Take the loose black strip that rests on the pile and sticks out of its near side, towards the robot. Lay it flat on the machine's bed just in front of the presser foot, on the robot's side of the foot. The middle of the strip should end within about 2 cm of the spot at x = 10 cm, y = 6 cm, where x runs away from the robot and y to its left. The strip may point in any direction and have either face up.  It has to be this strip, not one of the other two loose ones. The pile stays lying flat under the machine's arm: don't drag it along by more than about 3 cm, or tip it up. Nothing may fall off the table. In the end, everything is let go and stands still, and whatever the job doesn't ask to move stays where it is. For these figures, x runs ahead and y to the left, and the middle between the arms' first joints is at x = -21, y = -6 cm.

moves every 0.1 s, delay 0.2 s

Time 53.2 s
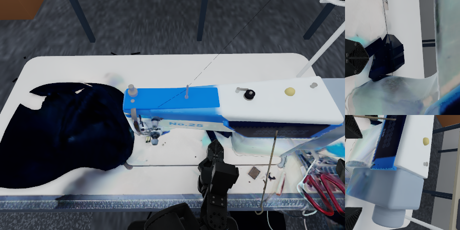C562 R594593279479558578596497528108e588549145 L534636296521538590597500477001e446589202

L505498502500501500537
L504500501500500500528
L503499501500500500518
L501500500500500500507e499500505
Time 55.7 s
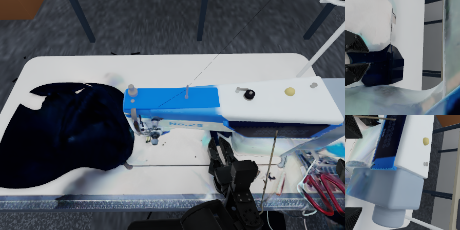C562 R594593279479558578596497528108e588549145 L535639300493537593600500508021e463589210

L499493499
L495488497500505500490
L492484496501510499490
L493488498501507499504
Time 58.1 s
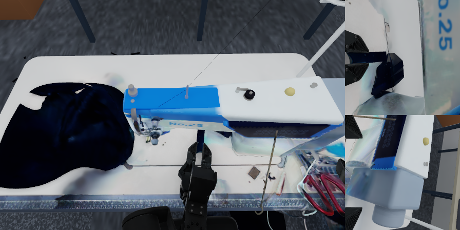C562 R594593279479558578596497528108e588549145 L519631290524541588597499474021e425583209

L477499494500510501500e468480497
L475499490498515500500
L461501493499515502490
L463500493499516502490
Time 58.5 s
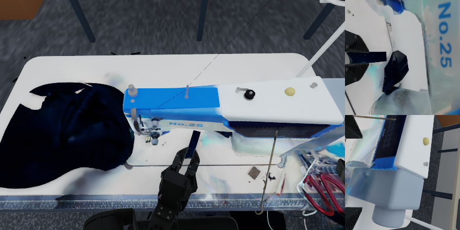C562 R594593279479558578596497528108e588549145 L507631286542543580589499454021e407572209

L474500498500509502504
L474500499500507501500
L472501495499510500500
L463504497499509502500
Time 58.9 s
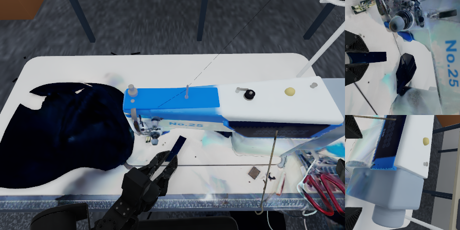C562 R594593279479558578596497528108e588549145 L499631284553543573581499441021e395560210

L464507498500508502500
L464510498500508502500
L474510500500505502500
L480509502e498496495
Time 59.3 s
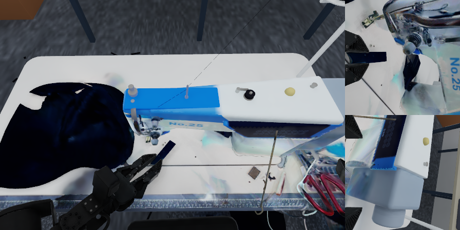C562 R594593279479558578596497528108e588549145 L485633281562545564572499431021e389551209

L482509500
L483512499
L488511499
L494507500
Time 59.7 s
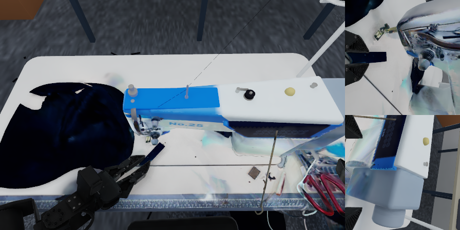C562 R594593279479558578596497528108e588549145 L477637282562545564571500430021e388549208

L498505500
L500501500500501500521
L500500499500501500521
L498496499500500500516
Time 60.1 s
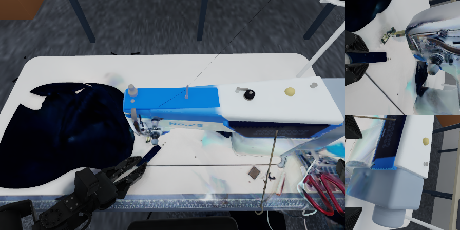C562 R594593279479558578596497528108e588549145 L477638282563545563571500430029e387549208

L497493499500500501506
L495484496
L493478493
L489475489
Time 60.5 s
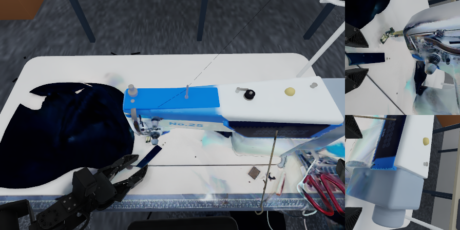C562 R594593279479558578596497528108e588549145 L475634281562546563571500430040e385544208

L488473486
L489479487
L493485489
L496493494
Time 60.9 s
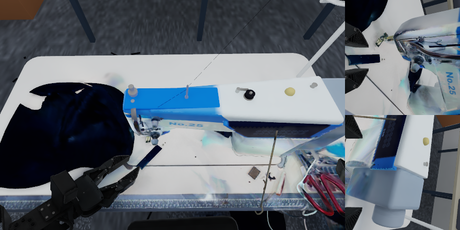C562 R594593279479558578596497528108e588549145 L471625277562546563571501430040e382536208

L499498497
hold
hold
hold
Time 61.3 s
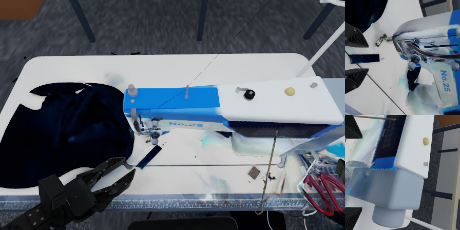C562 R594593279479558578596497528108e588549145 L470624276562546563571501430040e381532208

hold
hold
hold
hold
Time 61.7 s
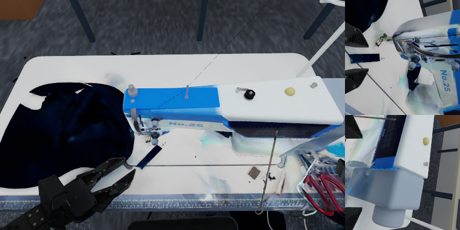C562 R594593279479558578596497528108e588549145 L470624275563546563571500430040e381532208

hold
hold
hold
hold
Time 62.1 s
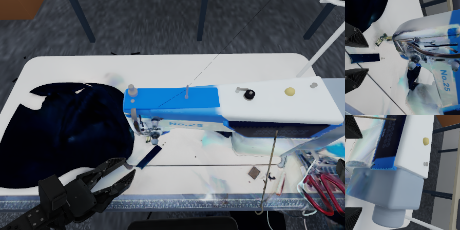C562 R594593279479558578596497528108e588549145 L470624275563546563571500430040e381532208

hold
hold
hold
hold
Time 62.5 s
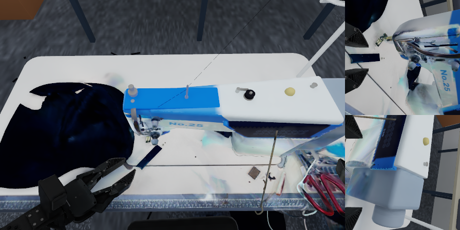C562 R594593279479558578596497528108e588549145 L470624275563546563571500430040e381532208

done
